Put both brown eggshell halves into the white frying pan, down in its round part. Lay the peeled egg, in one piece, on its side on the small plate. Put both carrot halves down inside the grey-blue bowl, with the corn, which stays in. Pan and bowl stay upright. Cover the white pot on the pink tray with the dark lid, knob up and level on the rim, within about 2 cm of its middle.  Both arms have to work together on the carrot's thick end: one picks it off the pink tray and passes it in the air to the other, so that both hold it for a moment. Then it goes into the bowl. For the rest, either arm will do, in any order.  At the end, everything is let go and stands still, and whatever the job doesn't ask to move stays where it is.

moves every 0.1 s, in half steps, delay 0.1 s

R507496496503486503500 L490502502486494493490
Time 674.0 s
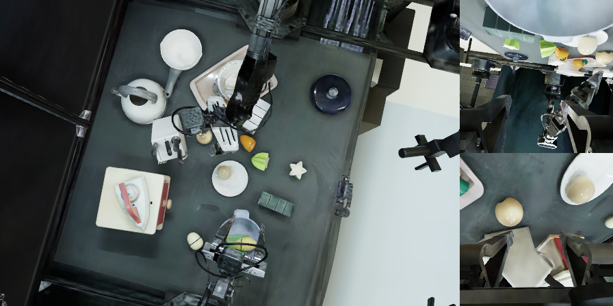C585 R483755278454581464527474407064 L509736228535537586406515532063

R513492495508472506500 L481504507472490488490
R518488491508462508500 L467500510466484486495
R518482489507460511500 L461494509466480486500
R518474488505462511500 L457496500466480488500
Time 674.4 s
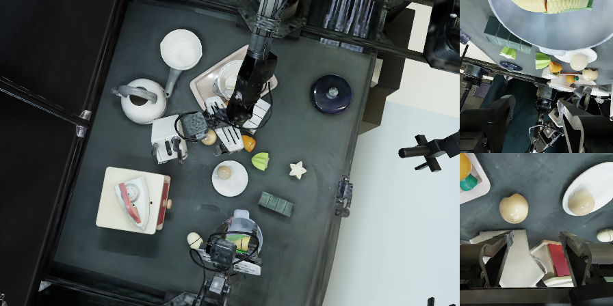C585 R484756278457582463541481411064 L506738227533548581406525524054

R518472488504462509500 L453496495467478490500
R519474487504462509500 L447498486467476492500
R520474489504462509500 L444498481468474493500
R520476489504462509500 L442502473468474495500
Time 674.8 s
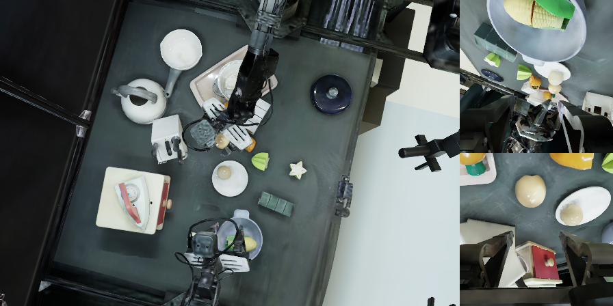C585 R488754277463583458566491425064 L496740224525566570406535501054

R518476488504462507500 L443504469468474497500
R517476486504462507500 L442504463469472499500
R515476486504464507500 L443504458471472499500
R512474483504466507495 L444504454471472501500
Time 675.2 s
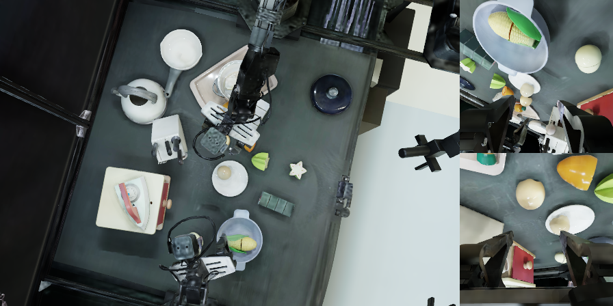C585 R492754276470584455584500445064 L486743216516580558409534478054

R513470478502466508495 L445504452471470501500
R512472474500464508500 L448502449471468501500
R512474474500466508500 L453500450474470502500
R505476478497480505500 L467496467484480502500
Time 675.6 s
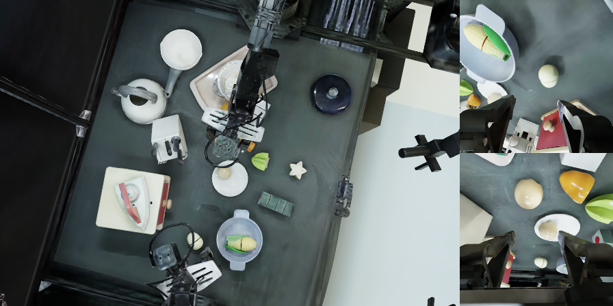C585 R495753275478586454594508468059 L477746206506590543415527455054

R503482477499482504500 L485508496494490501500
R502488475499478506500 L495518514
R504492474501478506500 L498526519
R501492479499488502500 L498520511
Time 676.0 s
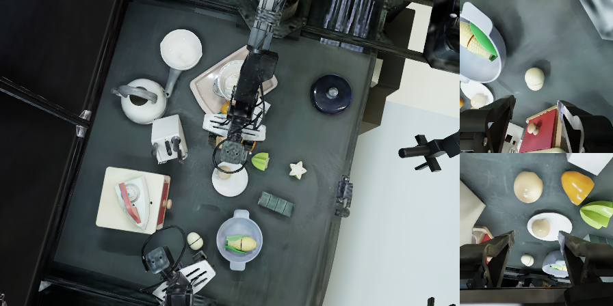C585 R496753272482587454598512483059 L474748204502592539418524448054

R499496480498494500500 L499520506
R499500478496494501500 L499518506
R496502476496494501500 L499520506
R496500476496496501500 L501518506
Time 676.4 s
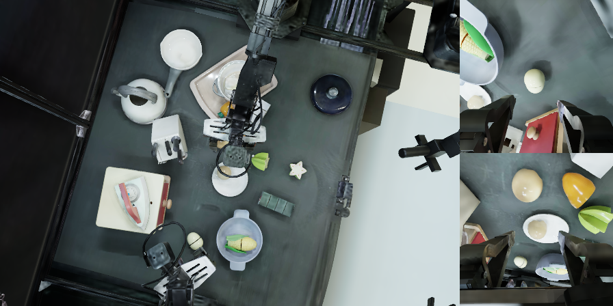C585 R497754271484587454599513490059 L474751206502592539418524448054

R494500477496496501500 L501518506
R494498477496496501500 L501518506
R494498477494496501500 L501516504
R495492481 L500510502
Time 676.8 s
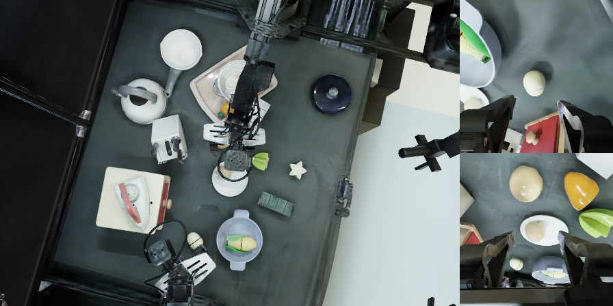C585 R497757269485588455599513494059 L474754207502592539418524447054

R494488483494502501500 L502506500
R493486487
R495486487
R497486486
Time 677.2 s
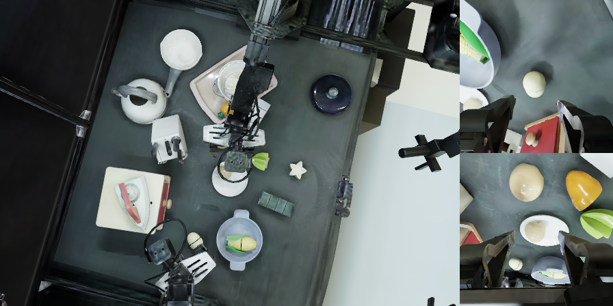C585 R497757269485588454599514494059 L474755207502592539419524447054

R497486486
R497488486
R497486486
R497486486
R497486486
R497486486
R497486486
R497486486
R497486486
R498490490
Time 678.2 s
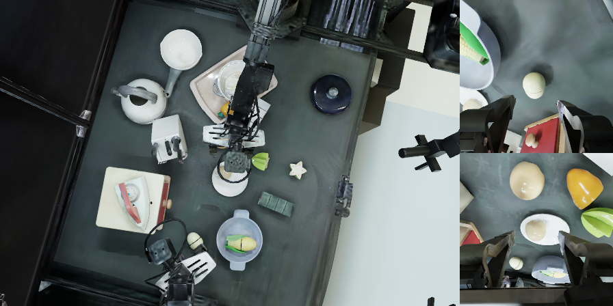C585 R497757268485587454599514494059 L474755207502592539419524447054

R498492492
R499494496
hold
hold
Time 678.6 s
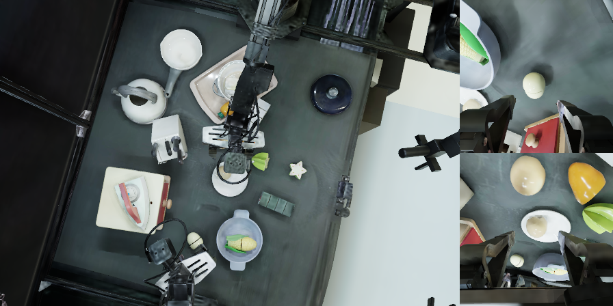C585 R496756267485587453599514493059 L474755207502592539418524447054

hold
R497514488 L500516508
R495528479 L502532516
R493544471 L503546520
R492552467 L503554522
R492552467 L505552521
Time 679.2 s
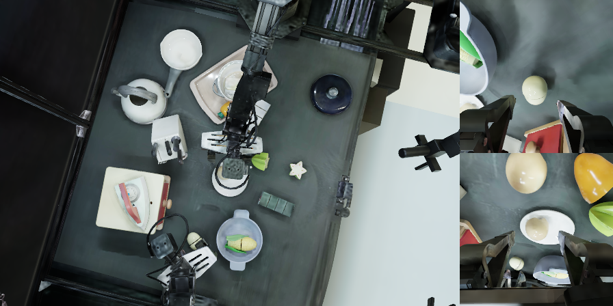C585 R495761263485587452599514493059 L474761210502592539418524448054

R491548471 L505550519
R495530481500498500460 L503530512500500500460
R498514492500498500460 L501512504500500500460
R500502498500498502460 L500502500500500500460
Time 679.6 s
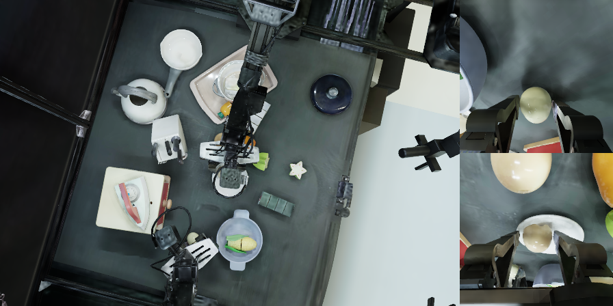C585 R494768259485587452599513493042 L475768213502592538418524448037

R500502500500498502463 L500500500500500500466
R500502500500498500463 L500498500502500500466
R502502500500500500463 L500498500502500500466
hold
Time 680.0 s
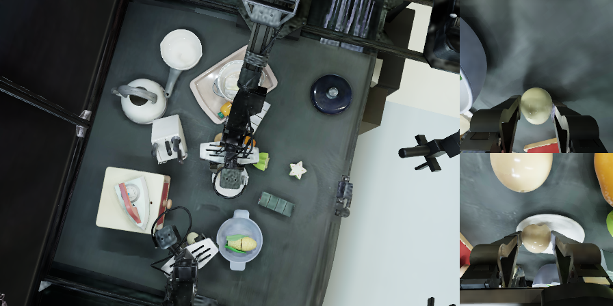C585 R494768259485587452599514493039 L475768214503592539418524448035

hold
hold
hold
hold
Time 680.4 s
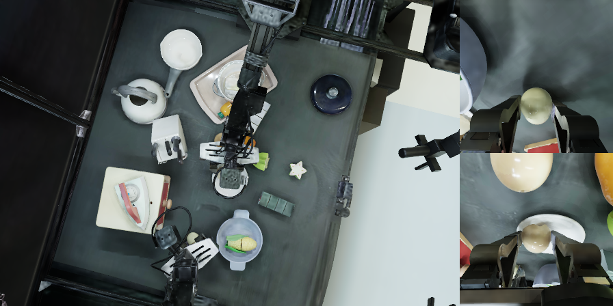C585 R494768259484586452599514493039 L475768213503592539418524448035

hold
R500470502 L501468494
R500438502 L499434488
R498396507500498500490 L502398491
R496362507 L504376501500500502490
R488388534496492499490 L518404533499504504490
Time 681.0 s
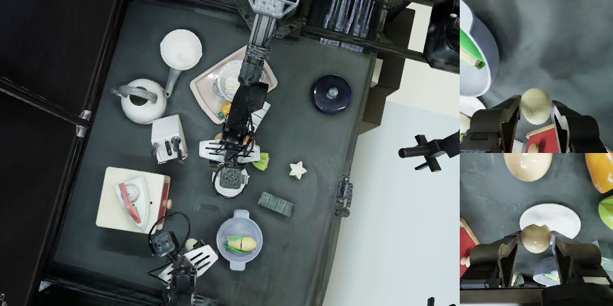C585 R494762260485588454599513494039 L475760210503592538418524448035

R479424557495488497490 L531440560496508509490
R473456575497488495490 L537464577497510511490
R483476556499494494490 L526478557498508509490
R485488557499492494490 L525488560499508506490
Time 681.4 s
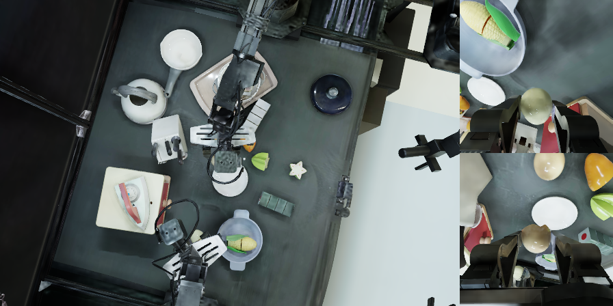C585 R490746268490587451599513501039 L480748218500594535415518451035

R488500569499488496490 L528496572500506508490
R480500581499486494490 L537498584498508509490
R483502564499492494490 L531494567500508508490
R486502563500492492490 L529494567500506508490
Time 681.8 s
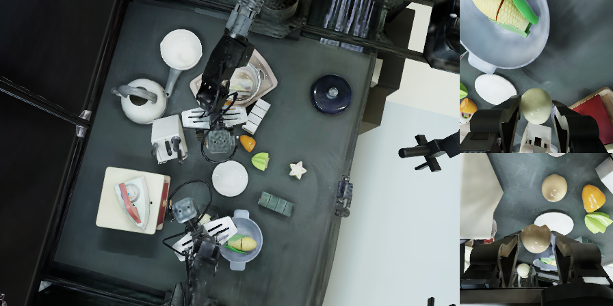C585 R487746278495586450599511510039 L485749228497595532412513455035

R488504571501488494490 L533494576500506508490
R483504582500486492490 L537496586500508508490
R487504565499492494490 L531494567501506506490
R489506564498492492490 L531496567501506506490
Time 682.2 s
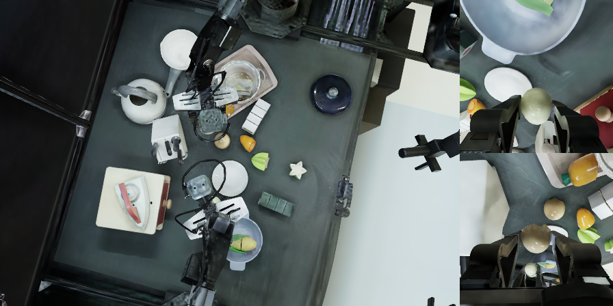C585 R483746289501586449598509518039 L490750239494595530409507459035

R490506570498486492490 L532498574500506508490
R485506582500486492490 L539500583500508508490
R489504564500492492490 L530496565501506506490
R492506562500490492490 L522506548503504503490
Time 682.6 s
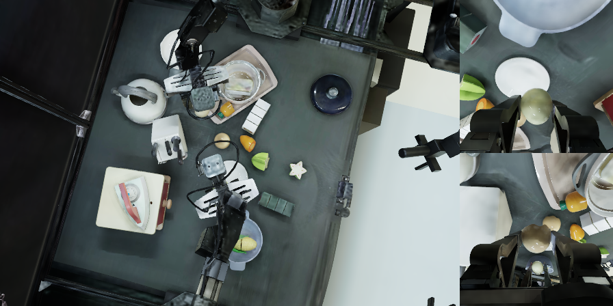C585 R480746300507586449596507526039 L495753249490596528407501463035

R494508569500486492490 L516520539
R487508583500484492490 L515528537505502503490
R492506562500490492490 L514516532
R496506559500490492490 L510498522
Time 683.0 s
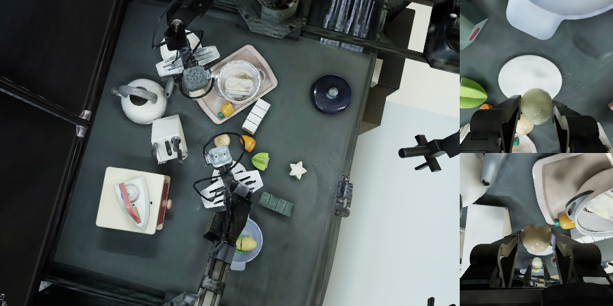C585 R476747312513585450594506533039 L497759254489596527406499465035

R498508566500486490490 L507486519
R489510583500484490490 L506482517
R495512563500490490490 L506482515
R494514559500488492490 L504482516
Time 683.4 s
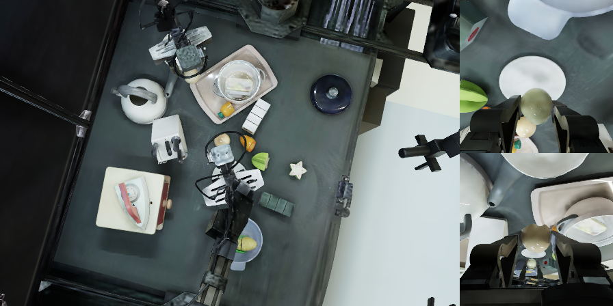C585 R473747322518585450591504541039 L497760254488596527406498465034

R493514557498486492490 L504484516
R488514561498488492490 L506484515
R488512554498490492490 L506484515
R498510533500492492490 L504482516
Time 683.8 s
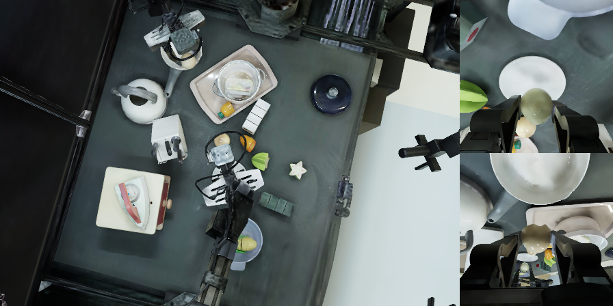C585 R470749333524584452588502547039 L497760254488596527406498465034

R501516520499494494490 L504482516
R503522514499494494490 L503484512
R503524514499496494490 L502486510
R503522512 L502486510
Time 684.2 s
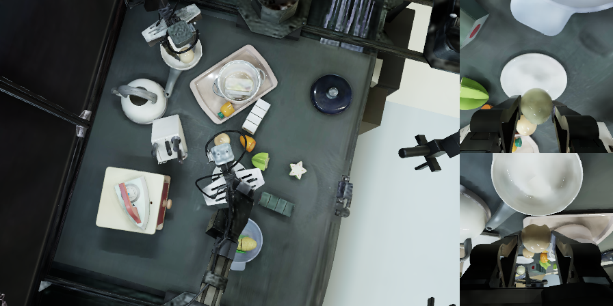C585 R469751337527584453586501550039 L498760255488595528406499465034

R504520509 L504486509
R506520509 L504486509
R506520509499498494490 L502488508
R509522510499496494490 L501490506
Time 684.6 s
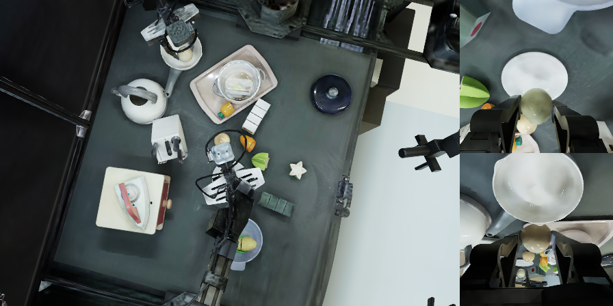C585 R468754339527584453586501551039 L498759256488595528406499465034

R510518508499498494490 L501490506
R511510503 L501492504
R513506501 L501492504
R513506501 L501492504
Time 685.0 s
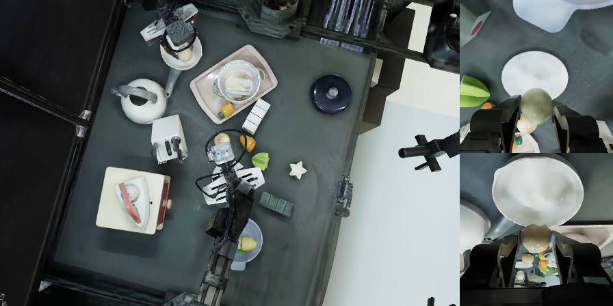C585 R468755339527584453586501552039 L498759256488595528406499465034

R513506501 L501492504
R513506501 L501492504
R513506501 L500496502
R513506501
R513504501
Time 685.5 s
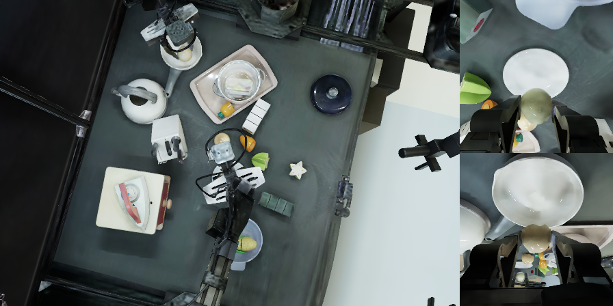C585 R468756340528584453586501552039 L498758256488595529406499465034

R508502500
R506502501
R504502501
hold
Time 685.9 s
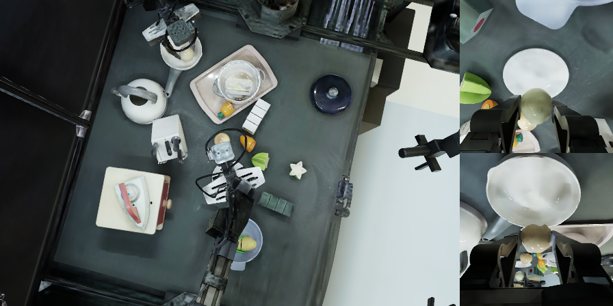C585 R469756340529583453586500552039 L498758256489595529406500465034

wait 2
R500514500 L500516500
R498524500 L500534500
R496536501 L498548499
R496540501 L494560493
R494540501 L493548489494500501518
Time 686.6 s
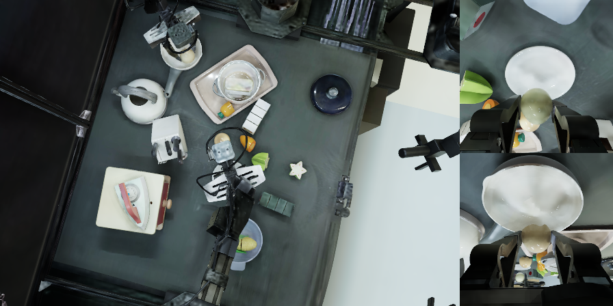C585 R469760340530583452585499552039 L499760258489594532407501464034

R494536501 L495534487494500501518
R496522501500500500514 L494522485494500501515
R499510502500500500513 L494520485494500501500
R499502502500500502511 L494520485494500501500
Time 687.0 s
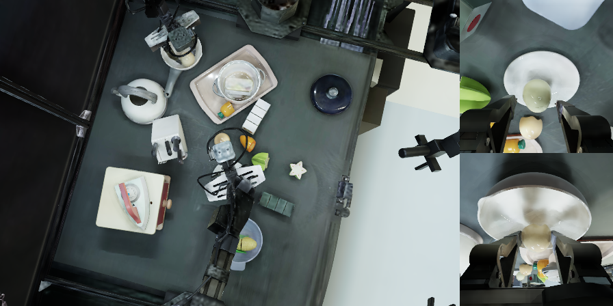C585 R469766340530583452585499552044 L499764258490594532406502465051

L494520485494500501500
L492520485492500502500
L492518485492500502500
L492520485495500503500
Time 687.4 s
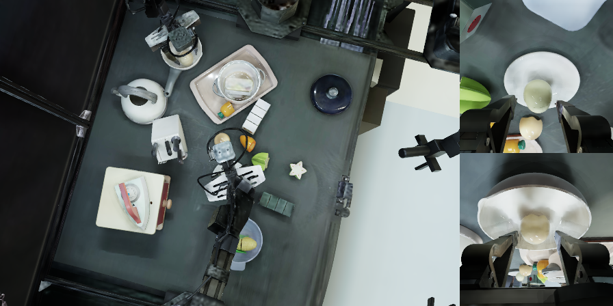C585 R469766340530583452585499552050 L499764258490594531406502465051

L493518487
L495516487
L492488485494500501500
L494460485492500502500
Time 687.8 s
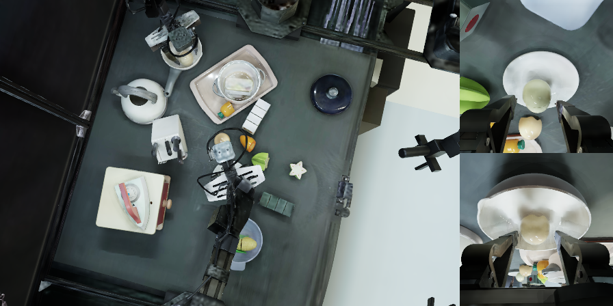C585 R469766340530583453585499552050 L499764258489594531406501465051

L495458489
R500468498 L498428499504506501500
R500438498 L499398502508510500500
R502408491500492502500 L498390509519520502500
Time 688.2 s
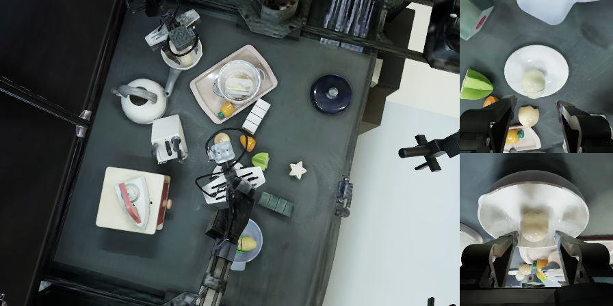C585 R469765340530583453585499552050 L498757257489595530406500466051

R502394483499484504500 L497398513527526502500
R509418469499470504500 L495420514530530503506
R515446459499460506500 L492434510530532505506
R516472455500456508500 L488444509530530505506
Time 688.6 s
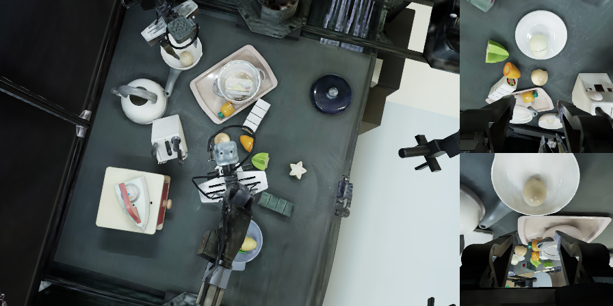C585 R470750339533583455581500559050 L499736260494589546402504480053

R514482455498454509500 L486446510530530505500
R512486456498454509500 L486448512530530505500
R514494457499456506500 L488450511528530506500
R514496457499456506500 L492476527523524503500
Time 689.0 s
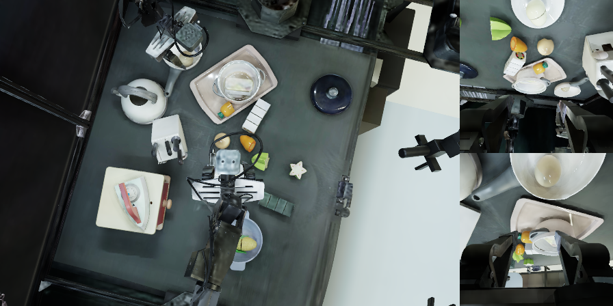C585 R474746331540585465560504580050 L498722263504576565400502504059

R515496459499456506500 L495500538519518502500
R514496457499454506500 L496518528508510500500
R515498459499454504500 L495524512
R513498460499454506500 L496526501
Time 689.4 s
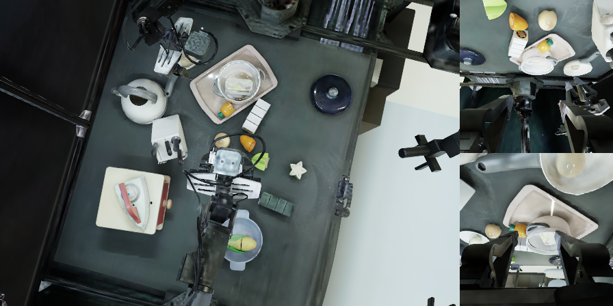C585 R477745325545586476536507593050 L498717268511567574401500515059

R513498460499456506500 L494526499
R515498459499456506500 L494524499
R513498460499456506500 L494524499
R514496457499454506500 L494526499
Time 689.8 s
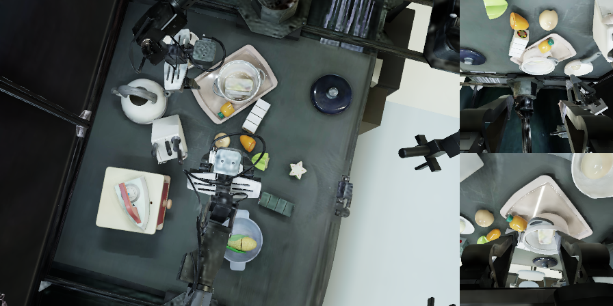C585 R480745319547587488510509599050 L498717268511567574401500515059

R512496458499454506500 L494526499
R514496457499456506500 L494526499
R515498459499456506500 L494524499
R514498457500456508500 L494524499
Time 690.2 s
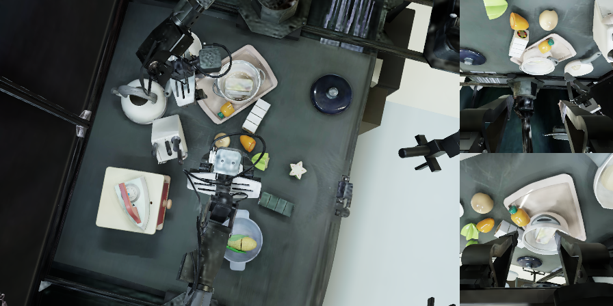C585 R483744312546589500483509598050 L498718268511567573401500515059

R514498457500456508500 L494518499
R518500456500454508500 L498512499
R518502455499454506500 L498506499
R523510457499454506500 L500506498
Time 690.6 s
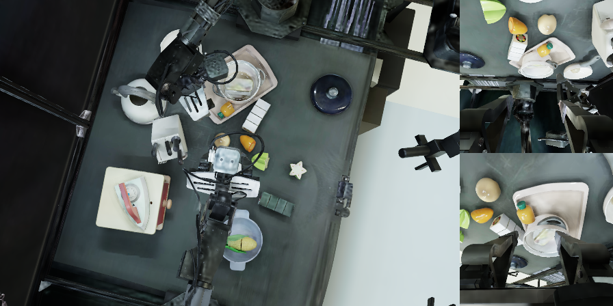C585 R486744306541591511457509590050 L497720268511568572401500515059

R522516462499460506500 L500506498
R515514470499472506500 L500504498
R510518481499482504500 L500504498
R507520488499488504500
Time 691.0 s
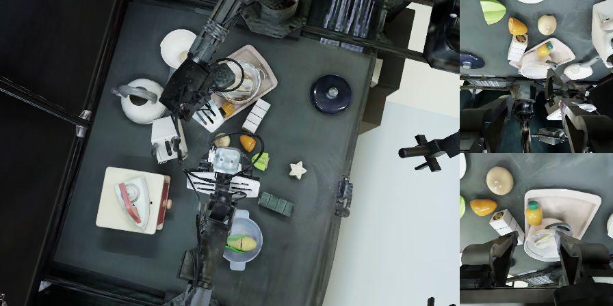C585 R490746301535592519439508579050 L497720268511568572401500515059

R508520492500492502500
R511522495500494502500
R510520498500494502500
R510520498502494501500
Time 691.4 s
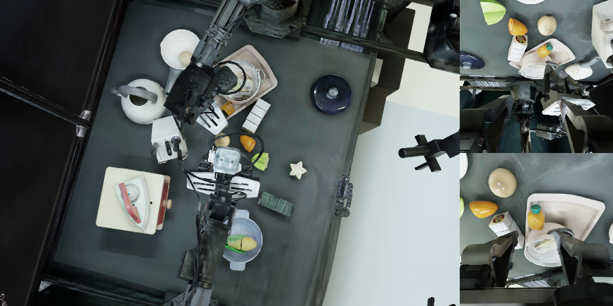C585 R491749300533592519436508576050 L497720268511568572401500515059

R510520498502494501500
R510518498502494500500
R508514498
R506508499
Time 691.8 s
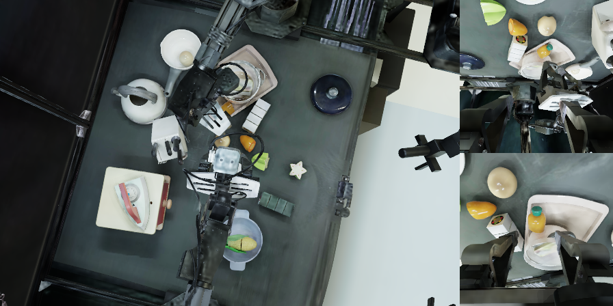C585 R492752300533592520434507575050 L497720268511568572401500515059

R503506497
R503506497
R503504497
R503504497
R503504497
R503502497
hold
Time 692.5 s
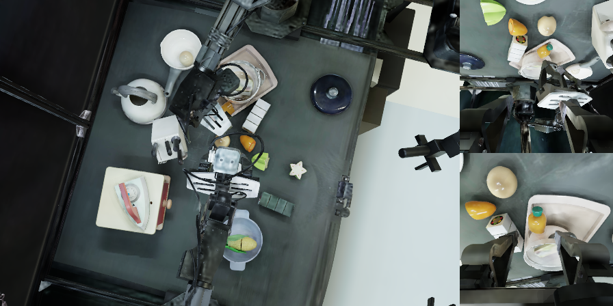C585 R492752300533592521433507574050 L497720268511568572401500515059

hold
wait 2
R505520503
R510536508
R517552512
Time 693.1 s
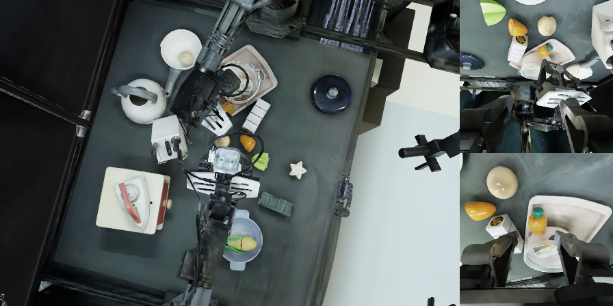C585 R493754300532592521433507574050 L497720268511568572401500515059

R522560515
R520558516
R520554516
R515534511500500500460
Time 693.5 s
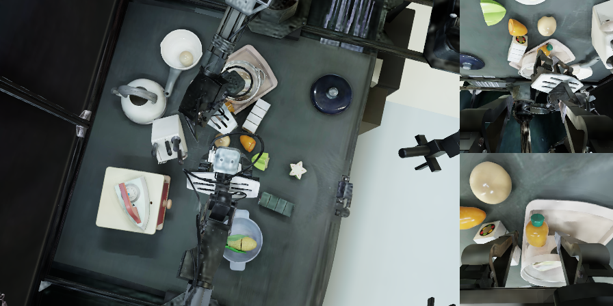C585 R496764302532592521433506574050 L497720268511568572401500515059

R508518506500500500460
R503506503500500500463
R503504503500500500467
R503504503500500500467
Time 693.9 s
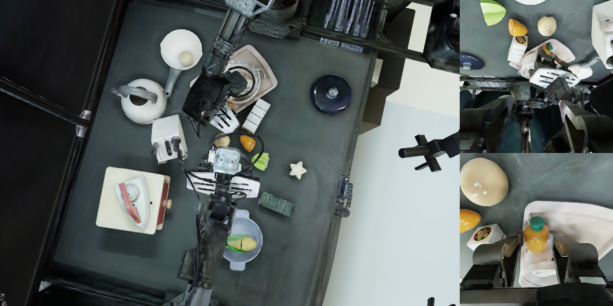C585 R497766303532592521433506574034 L497720268511568572401500515059

R502502501500500500467
R502502501
R503504503
R496474499
R488446493
R477406483498502499490
R468378471492506500490
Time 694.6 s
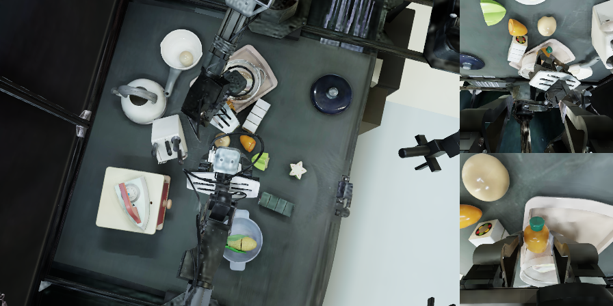C585 R497762303533592523432506573034 L497720268511568572401500515059

R473384463483518498490
R482400459474528496490
R494424456470532495490
R498438457468534493490
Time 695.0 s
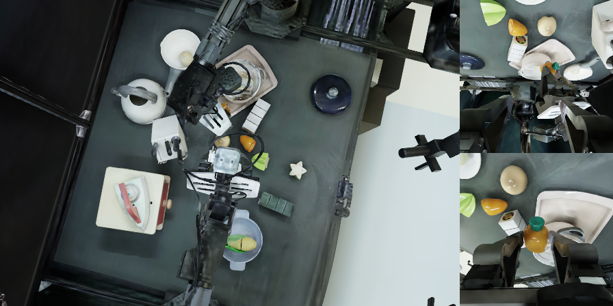C585 R494746297537592512440514579034 L497720268511568572401500515059

R502450458466534494490
R506460464467534492490
R506466466469536491490
R506468466469536491490
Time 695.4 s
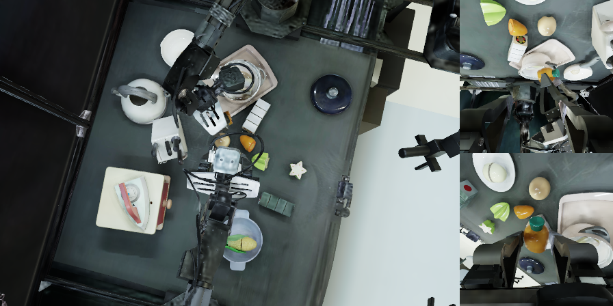C585 R495740290541590487456532584034 L497720268511568572401500515059

R508470465469536491490
R508470465469536491490
R507470468469536489490
R506470466469538489490
